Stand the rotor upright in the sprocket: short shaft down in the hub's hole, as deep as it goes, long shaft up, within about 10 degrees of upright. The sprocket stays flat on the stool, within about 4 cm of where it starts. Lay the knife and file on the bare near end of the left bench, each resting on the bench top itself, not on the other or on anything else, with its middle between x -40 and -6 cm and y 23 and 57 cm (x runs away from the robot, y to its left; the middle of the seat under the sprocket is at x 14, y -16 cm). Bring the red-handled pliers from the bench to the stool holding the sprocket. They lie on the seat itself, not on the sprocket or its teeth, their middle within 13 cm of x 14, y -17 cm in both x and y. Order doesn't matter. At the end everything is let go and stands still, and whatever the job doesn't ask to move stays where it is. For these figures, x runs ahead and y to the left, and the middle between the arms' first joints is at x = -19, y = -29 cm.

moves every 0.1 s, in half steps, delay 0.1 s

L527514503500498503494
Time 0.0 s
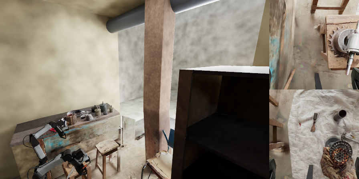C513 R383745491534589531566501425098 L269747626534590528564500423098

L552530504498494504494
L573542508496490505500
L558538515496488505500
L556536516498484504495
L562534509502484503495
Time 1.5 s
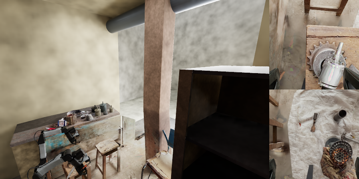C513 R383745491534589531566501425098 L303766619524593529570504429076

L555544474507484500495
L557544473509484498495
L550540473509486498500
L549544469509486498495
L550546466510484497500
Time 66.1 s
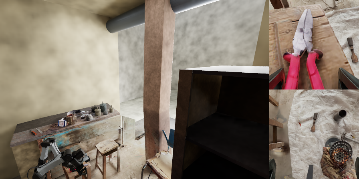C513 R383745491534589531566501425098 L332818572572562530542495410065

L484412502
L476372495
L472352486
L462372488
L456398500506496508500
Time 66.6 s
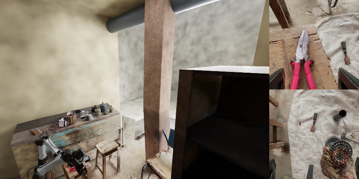C513 R383745491534589531566501425098 L329794569575560527541491409065

L432426533506494515500
L411438555507494520500
L404460568505494521509
L409480572504496519509
L415504567504500522505
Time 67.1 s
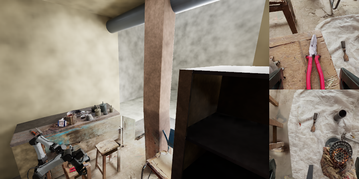C513 R383745491534589531566501425098 L317779575571564529544492410071

L431520548505504521500
L432520545504506519505
L433514544503506518505
L432508550503506518500
L441506541503506515500
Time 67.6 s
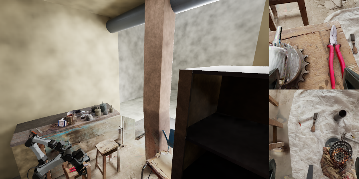C513 R383745491534589531566501425098 L304779586565570530546495411078

L449510532503508515500
L456514525504508512500
L461514521503508510500
L469512518504506509500
L476510515503506508500
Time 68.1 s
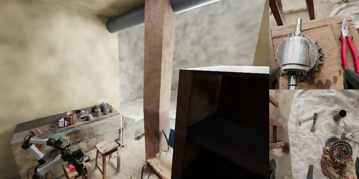C513 R383745491534589531566501425098 L296778592561573529546497411078

L479508513503504508500
L479506515504504505500
L479504515504504505500
L480502517505504504500
L485506511505504504500
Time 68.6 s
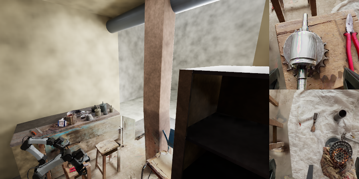C513 R383745491534589531566501425098 L293779594560575528545498411078

L490506507504504502500
L494506505
L495506506
L495506506
L495506506
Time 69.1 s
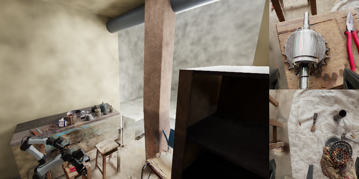C513 R383745491534589531566501425098 L292779595559576527544498410078

L496504505
hold
L502498503
L504498502
L504496502
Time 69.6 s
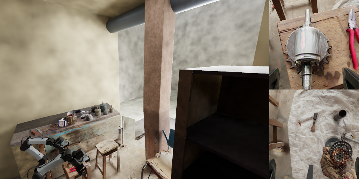C513 R383745491534589531566501425098 L291780595559576528543500410078

L504496502
L502498503
hold
hold
hold
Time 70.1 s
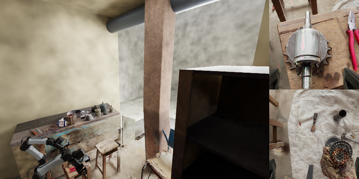C513 R383745491534589531566501425098 L291779595559575528543500410078

hold
L513522515
L530544530
L543560538
L551564529
L555562521501506494500
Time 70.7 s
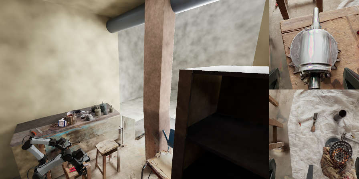C513 R383745491534589531566501425098 L294788601555578530546502411078

L553546515500506490500
L544530510502504489500
L535514507502504489500
L527506503500504490500
L520506500498504494500
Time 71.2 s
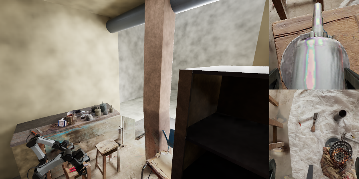C513 R383745491534589531566501425098 L300797604557576530545502411078

L513508498
L508506494
L505506494497502500460
L502506493498502501460
L501508494498502501460
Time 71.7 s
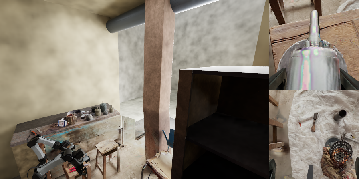C513 R383745491534589531566501425098 L302797604559575529544500410057

L499508498500500503460
L499508498500500503460
L499508498500500503460
L499494498
L496482498
L496454498
L496428498
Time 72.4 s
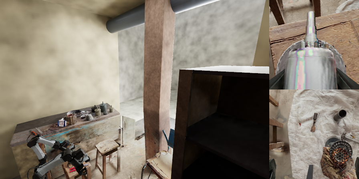C513 R383745491534589531566501425098 L302797604559575529544500410053

L500390500
L510354503504500492490
L526356508507500480490
L543360515512500466490
L560368521517500455490
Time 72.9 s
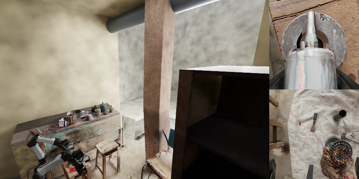C513 R383745491534589531566501425098 L294795601542588522544502410053

L567370523517500453490
L571368525518500450490
L573366526519500449490
L573372526519500449490
L567392523517500455490
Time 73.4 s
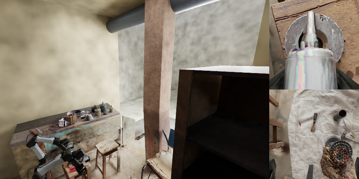C513 R383745491534589531566501425098 L294791601544587523544502410053

L556422519512500466490
L543452515508500477490
L530474510507500485490
L523484508505500489490
L520488507503500490490
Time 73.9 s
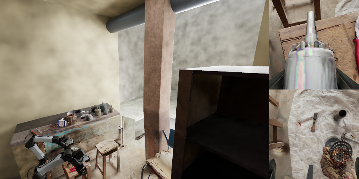C513 R383745491534589531566501425098 L299781603555579527544500410053

L516490508504500492490
L514492505502500493490
L510496503
L507498502
L505500504
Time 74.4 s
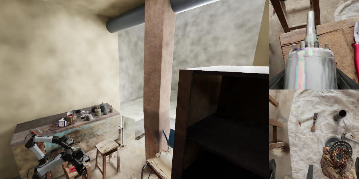C513 R383745491534589531566501425098 L301779603558577528544500410053

L506498501
L506496501
L506496501
L504496502
L504494502489490498490
L504494502477480502490
L504492502465472503490
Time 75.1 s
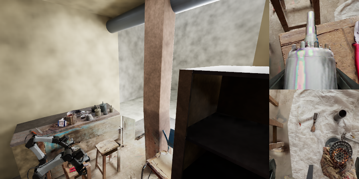C513 R383745491534589531566501425098 L302780603557578528545499411053

L500492500456466505490
L490498497452462506490
L484506492448460511490
L478512487445460513490
L475514483443462514490
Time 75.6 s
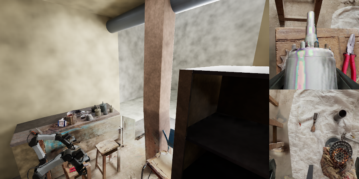C513 R383745491534589531566501425098 L305776606551583521564480426053

L474514482442462515490
L473512477442462515490
L474512475439462515490
L470514470437464516490
L468516466436464517490
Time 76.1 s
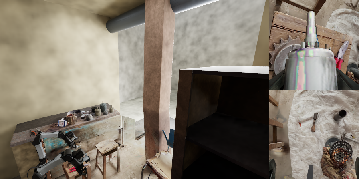C513 R383745491534589531566501425098 L306776608547588512578466447053

L466516463434464519490
L465514459431464518490
L466512453429466518490
L466512450427466519490
L465512446424466518490
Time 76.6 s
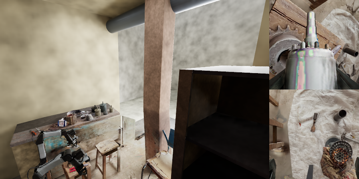C513 R383745491534589531566501425098 L306775611544590500587457476053

L465510442423466520490
L461508437421468518490
L461506434420468519490
L461504430419468518490
L462502428416468517490
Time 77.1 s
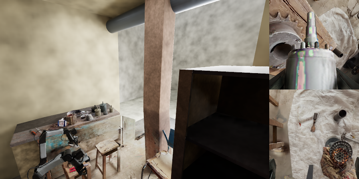C513 R383745491534589531566501425098 L307776613544589487590457509053

L463498426415468516490
L465496422412468515490
L465492419409468515490
L468490416406468514490
L467486415403468514490
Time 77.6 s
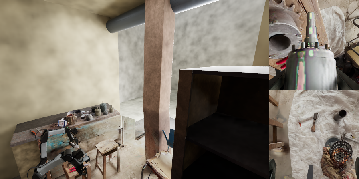C513 R383745491534589531566501425098 L306777615547586478586462534053

L469484414401466513490
L469480411398466510490
L471476410395464510490
L471476407393464509490
L472480404404476508490
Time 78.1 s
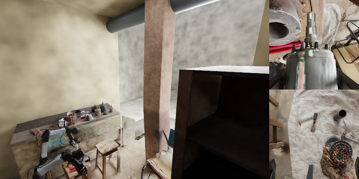C513 R383745491534589531566501425098 L306776616553579470575473560053

L473486403414486508490
L472490401423494507490
L471490402428498506490
L469492404430500506490
L469490404430502506490
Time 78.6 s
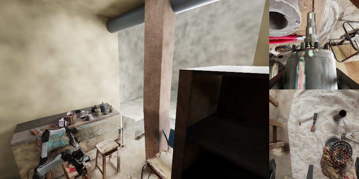C513 R383745491534589531566501425098 L306776616556576466569480569053

L471486407435502506490
L476478416441502504490
L481472427448502501490
L484470435454502499490
L487472442459502498490
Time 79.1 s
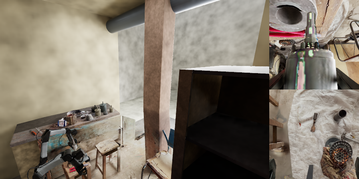C513 R383745491534589531566501425098 L304777611554572457569491572053

L488476449464502499490
L488478457468502501490
L490482463473502500490
L491486472480502500490
L495488479486502501490
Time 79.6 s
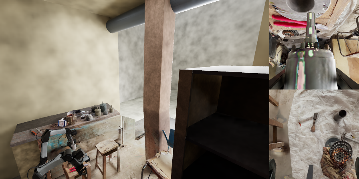C513 R383745491534589531566501425098 L303775607555567450569497572053

L497492485490500500490
L498496491
L501496494
L502496496
L502496496
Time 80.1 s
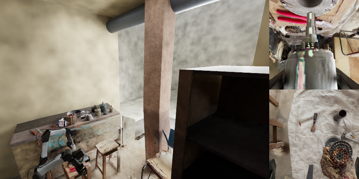C513 R383745491534589531566501425098 L302775605554566447569501572053

L502526496
L502556496
L500580497
L505582504
L510558510506500495490
L514546512508500491490
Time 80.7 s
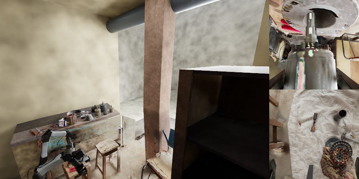C513 R383745491534589531566501425098 L301787602552565444569506572053

L514538512508500491490
L509538508506500495490
L508536507
L506526505
L506520505
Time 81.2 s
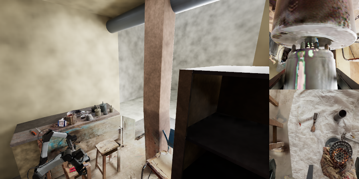C513 R383745491534589531566501425098 L302794603554565446569503572053

L505518504
L505522504
L504526502
L502526503
L504520502
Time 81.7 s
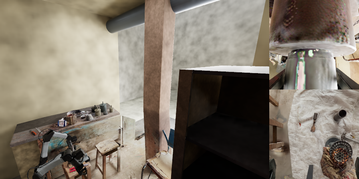C513 R383745491534589531566501425098 L302797604554564446569502572053

L502522503
L502522503
L501522502
L501520502
L501520502
L500522503
L498522501
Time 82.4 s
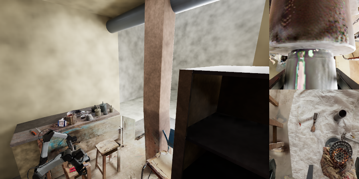C513 R383745491534589531566501425098 L302797604555563446569501572053

L498520501
L498520504
L496522505504502505490
L496520505504502505490
L496520505505502506533
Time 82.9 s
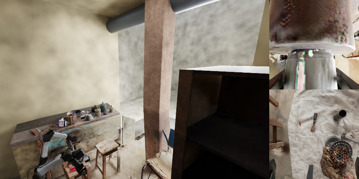C513 R383745491534589531566501425098 L302797604557562446568501573053

L495520504505502506533
L494520505506502508529
L484520502507500512500
L483518500508500514500
L483516500506500515500
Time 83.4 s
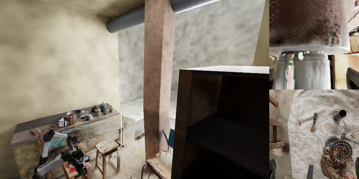C513 R383745491534589531566501425098 L304797604559559445569499573086

L484514502505500514500
L472488513503500510500
L465460526502500506500
L460430537
L457412546
